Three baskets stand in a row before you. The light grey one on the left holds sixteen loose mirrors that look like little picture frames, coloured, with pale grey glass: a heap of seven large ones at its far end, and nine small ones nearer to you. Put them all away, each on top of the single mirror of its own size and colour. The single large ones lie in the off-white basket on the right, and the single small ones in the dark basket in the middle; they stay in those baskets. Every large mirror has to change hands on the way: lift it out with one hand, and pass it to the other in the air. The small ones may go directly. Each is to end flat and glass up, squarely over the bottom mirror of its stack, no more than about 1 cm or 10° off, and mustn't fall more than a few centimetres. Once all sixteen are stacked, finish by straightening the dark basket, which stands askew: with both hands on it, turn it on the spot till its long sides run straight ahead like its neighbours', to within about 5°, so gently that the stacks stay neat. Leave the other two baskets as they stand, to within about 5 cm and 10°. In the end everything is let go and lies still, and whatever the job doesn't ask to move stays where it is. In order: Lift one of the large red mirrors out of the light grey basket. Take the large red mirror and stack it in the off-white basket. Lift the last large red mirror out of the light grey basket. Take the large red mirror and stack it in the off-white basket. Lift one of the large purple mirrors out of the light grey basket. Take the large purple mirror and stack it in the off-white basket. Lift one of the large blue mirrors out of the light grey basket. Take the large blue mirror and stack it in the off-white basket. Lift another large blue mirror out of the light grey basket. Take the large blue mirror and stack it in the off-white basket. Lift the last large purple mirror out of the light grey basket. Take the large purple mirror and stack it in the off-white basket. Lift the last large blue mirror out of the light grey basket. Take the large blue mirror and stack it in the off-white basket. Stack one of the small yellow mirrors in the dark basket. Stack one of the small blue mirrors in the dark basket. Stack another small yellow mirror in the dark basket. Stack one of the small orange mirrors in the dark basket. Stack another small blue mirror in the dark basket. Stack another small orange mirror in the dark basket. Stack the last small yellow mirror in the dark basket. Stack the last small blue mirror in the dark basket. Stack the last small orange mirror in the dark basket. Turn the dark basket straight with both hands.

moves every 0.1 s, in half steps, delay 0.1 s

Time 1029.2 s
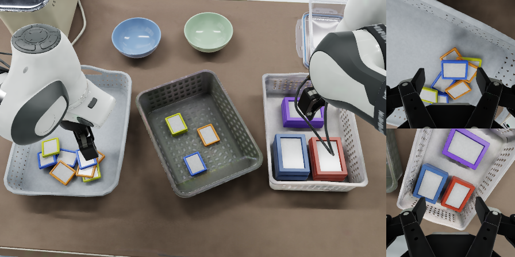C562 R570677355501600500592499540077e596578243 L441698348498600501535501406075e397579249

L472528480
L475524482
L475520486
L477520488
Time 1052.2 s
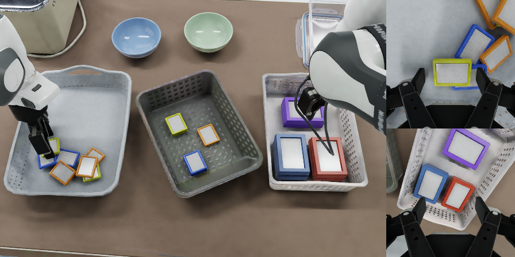C562 R570677355501600500592499540077e596578243 L412715352508596472529471409075e400581273

L502494498
L502494498
L502494498
L502494498
L500494498500500502467
L500496498500500502467
L500496498500500502467
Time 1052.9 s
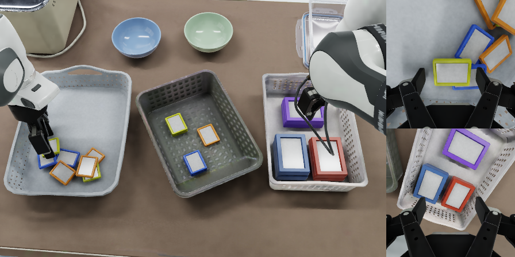C562 R570677355501600500592499540077e596578243 L413714353509596473529471409060e400581272

L500498498498500502482
L500500498498500502484
L500500498498500502484
L496474502498500502484
L494450506
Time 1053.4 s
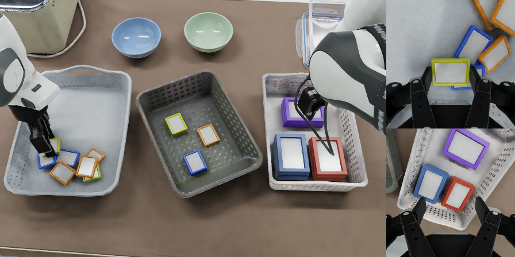C562 R570677355501600500592499540077e596578243 L413714352508596473529471409057e400581271

L499408514502498502490
L504374522506496504490
L532366528508494505490
L558372530511494507490
